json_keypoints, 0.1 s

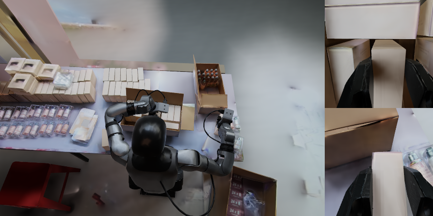R 301 -370 87, 74 -18 -65, -24 -97 0, 33. L 291 14 105, 11 -28 -96, -99 5 -12, 33. Camera -167 -37 1058, 46 2 -89, 7 -100 1
{"right": {"points": [212.1, -348.6, 164.6, 307.4, -343.8, 87.0, 294.8, -395.7, 86.8]}, "left": {"points": [278.4, 46.6, 219.8, 264.6, 14.8, 101.9, 317.5, 12.3, 108.4]}}

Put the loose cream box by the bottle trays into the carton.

{"right": {"points": [212.5, -348.4, 169.4, 303.9, -359.9, 91.9, 299.2, -379.4, 91.7]}, "left": {"points": [281.7, 44.8, 205.1, 287.7, 11.9, 89.4, 307.4, 10.9, 92.5]}}
